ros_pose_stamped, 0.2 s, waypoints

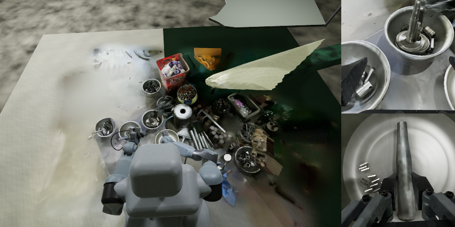R 468 -10 26, 35 2 -94, 4 -100 0, 21. L 533 200 207, 79 -15 -60, -18 -98 1, 101. Camera -80 -45 1510, 50 -1 -87, -6 -100 -2
right_pose: {position: {x: 0.4676, y: -0.0097, z: 0.0263}, orientation: {x: -0.984, y: -0.021, z: -0.175, w: 0.006}}
right_gripper: {position: 0.0214}
left_pose: {position: {x: 0.5330, y: 0.2003, z: 0.2066}, orientation: {x: 0.892, y: -0.078, z: 0.444, w: 0.043}}
left_gripper: {position: 0.1014}

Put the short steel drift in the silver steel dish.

right_pose: {position: {x: 0.4679, y: -0.0101, z: 0.0275}, orientation: {x: -0.984, y: -0.022, z: -0.175, w: 0.006}}
right_gripper: {position: 0.0340}
